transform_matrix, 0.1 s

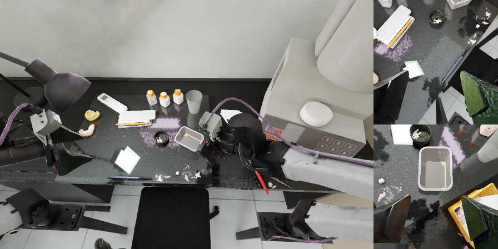R 242 -122 107, 50 72 -48, 86 -48 18, 87. L 167 253 193, 55 -69 -47, -79 -62 0, 86. Camera -61 -81 645, 57 5 -82, 4 -100 -3
right matrix: 0.105 0.860 0.500 0.242 0.502 -0.480 0.719 -0.122 0.858 0.175 -0.482 0.107; gripper: 0.087
left matrix: 0.292 -0.786 0.545 0.167 -0.373 -0.618 -0.691 0.253 0.881 -0.002 -0.474 0.193; gripper: 0.086

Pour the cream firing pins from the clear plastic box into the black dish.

right matrix: 0.088 0.861 0.501 0.243 0.497 -0.473 0.727 -0.121 0.863 0.185 -0.469 0.117
left matrix: 0.290 -0.786 0.546 0.167 -0.372 -0.618 -0.692 0.253 0.882 -0.003 -0.472 0.193; gripper: 0.087
